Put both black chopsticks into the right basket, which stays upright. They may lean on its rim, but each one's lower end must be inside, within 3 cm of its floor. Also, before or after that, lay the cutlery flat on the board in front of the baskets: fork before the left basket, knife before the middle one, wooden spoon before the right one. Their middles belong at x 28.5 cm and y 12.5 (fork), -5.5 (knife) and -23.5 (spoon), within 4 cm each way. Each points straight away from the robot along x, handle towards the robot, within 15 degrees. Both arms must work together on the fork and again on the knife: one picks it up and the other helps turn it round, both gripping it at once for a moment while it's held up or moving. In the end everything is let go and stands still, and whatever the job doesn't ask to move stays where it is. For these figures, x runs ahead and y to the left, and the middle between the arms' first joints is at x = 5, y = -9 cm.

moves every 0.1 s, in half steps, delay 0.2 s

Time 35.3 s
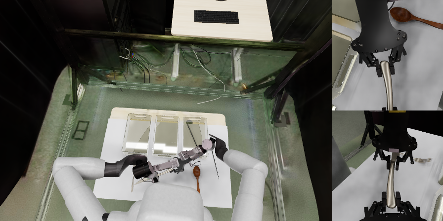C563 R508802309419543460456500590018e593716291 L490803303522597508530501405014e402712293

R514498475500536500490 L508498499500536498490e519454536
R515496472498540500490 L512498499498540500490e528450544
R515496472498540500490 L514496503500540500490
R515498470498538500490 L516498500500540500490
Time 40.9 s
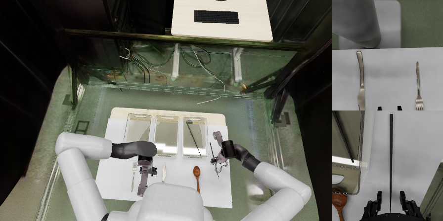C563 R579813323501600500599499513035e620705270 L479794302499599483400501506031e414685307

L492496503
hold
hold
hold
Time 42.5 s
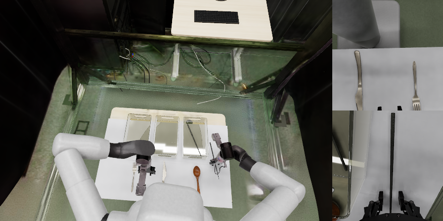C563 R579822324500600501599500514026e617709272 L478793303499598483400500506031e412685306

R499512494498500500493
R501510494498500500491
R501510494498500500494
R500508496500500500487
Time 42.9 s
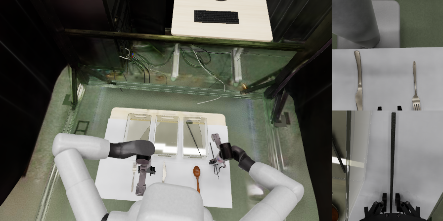C563 R579824324501600500599499514014e617710273 L478793303499598483400500506031e412685306

R501506494500500500490
R501484494
R501464494
R500428498
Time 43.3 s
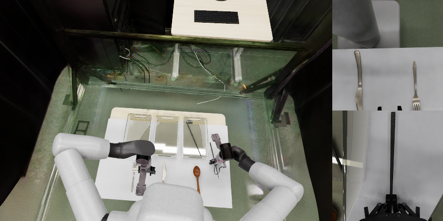C563 R579824323501600500599499514004e618709272 L478793303499598483400500506031e412685306

R498402502
R499404506
R499418506
R498456504
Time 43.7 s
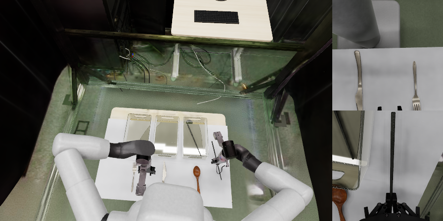C563 R579807323501600500599499514004e621703269 L478793303499598483400500506031e412685306

R498484504
hold
hold
R490496517498498500498
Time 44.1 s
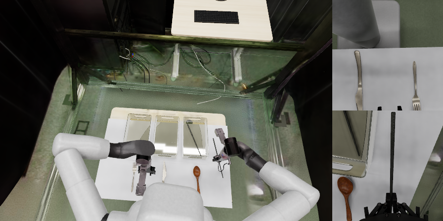C563 R579802324501600500599499514004e622700269 L478793303499598483400500506031e412685306

R477490536498496500498
R467486555502494500498
R463484560502492500498
R461486558500492500498
R459486558500492500498
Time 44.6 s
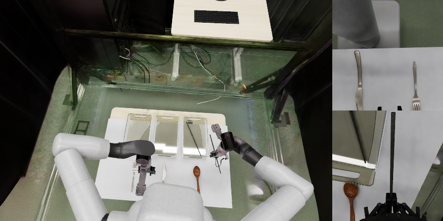C563 R574800332501600499598499518004e618701275 L478793303499598483400500506031e412685306

R457488556502492500498
R455488554502492500498
R455494552500492500498e448492549
R453498553500492500498e444490549
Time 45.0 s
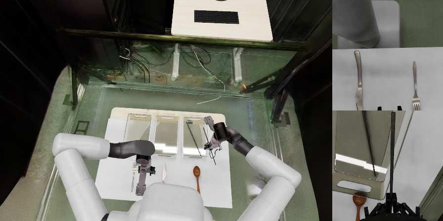C563 R565797343501600500597499524004e609701285 L478793303499598483400500506031e412685306

R456510548500490498498
R454520545500490498498
R459540532500492500498
R464554521500494500498
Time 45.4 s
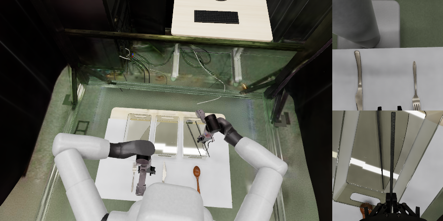C563 R556798353501600500595499530004e599702293 L478793303499598483400500506031e412685306

R477566508e448516521
R482568504e450514519
R500564504
R502562502
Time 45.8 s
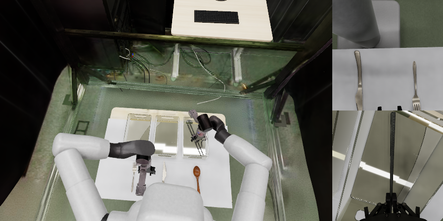C563 R550810356500600500594500533004e589706297 L478793303499598483400500506031e412685306

R499554494
R501544494
R502530496
R502524496
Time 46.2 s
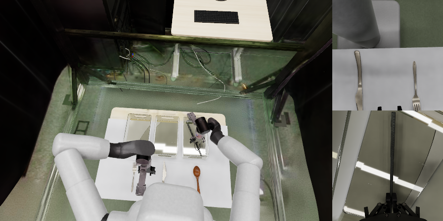C563 R550819357501600500594499533004e583710298 L478793303499598483400500506031e412685306

R500514498e488496505
R502508496e492492505
R504500500500498498514
R502500500500498500510
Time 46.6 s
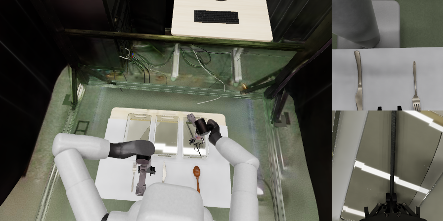C563 R550822356501600500595499533004e581711298 L478793303499598483400500506031e412685306

R500482500500500500507
R502466500
R500432502500500500519
R498408502500500502519
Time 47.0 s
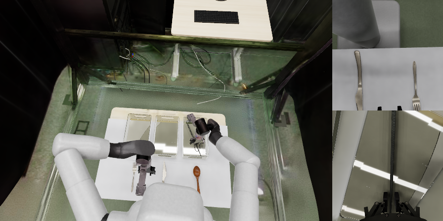C563 R550819356501600500594499533013e583708299 L478793303499598483400500506031e412685306

R497392506502498502514
R499390506e534424501
R499402506e524428502
R507414507
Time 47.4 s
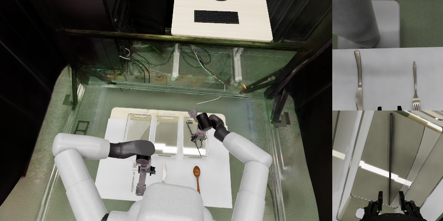C563 R549800356500600499594500533031e590698299 L478793303499598483400500506031e412685306

R506454501
R502484502
hold
R502502498
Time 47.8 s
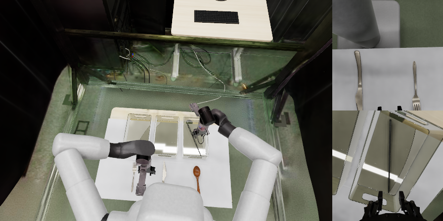C563 R550789357501600500594499533031e593690298 L478793303499598483400500506031e412685306

R502502498
R502502498
hold
hold
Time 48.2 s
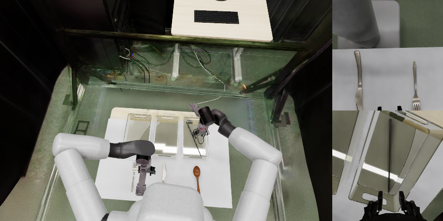C563 R550789357501600500594499533031e593690298 L478793303499598483400500506031e412685306

hold
hold
hold
hold
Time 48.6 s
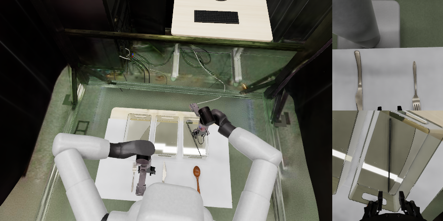C563 R550789357501600500594499533031e593690298 L478793303499598483400500506031e412685306

hold
hold
hold
hold
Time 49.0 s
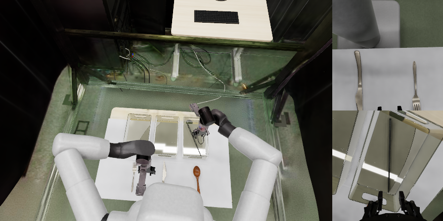C563 R550789357501600500594499533031e593690298 L478793303499598483400500506031e412685306

done
